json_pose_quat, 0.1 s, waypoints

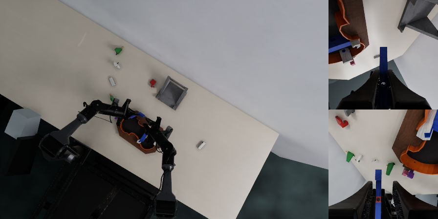R 369 17 161, 25 77 -59, -90 -4 -43, 29. L 372 95 169, 28 -77 -57, 91 2 42, 12. Camera 399 -84 1314, 7 5 -100, 50 -86 -1
{"right": {"position": [0.369, 0.017, 0.161], "rotation": [0.428, -0.702, 0.547, 0.156], "gripper": 0.029}, "left": {"position": [0.372, 0.095, 0.169], "rotation": [0.436, 0.683, 0.566, -0.153], "gripper": 0.012}}

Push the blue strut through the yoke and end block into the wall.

{"right": {"position": [0.373, 0.018, 0.162], "rotation": [0.428, -0.694, 0.558, 0.155], "gripper": 0.028}, "left": {"position": [0.373, 0.094, 0.168], "rotation": [0.436, 0.681, 0.568, -0.155], "gripper": 0.000}}
